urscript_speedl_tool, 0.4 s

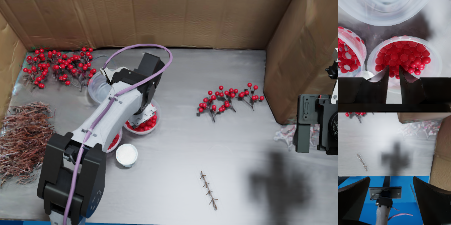R 299 575 202, 3 88 48, 100 -2 -3, 87. L -75 844 347, -20 95 22, 80 3 60, 20. Camera 883, 2 91 41, 100 -2 0

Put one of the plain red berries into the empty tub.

speedl(in_tool([0.000, 0.000, 0.000, 0.00, 0.00, 0.00]), a=5) # right
rq_move(0) # right
speedl(in_tool([0.000, 0.002, -0.001, -0.01, 0.00, 0.00]), a=5) # left
rq_move(255) # left
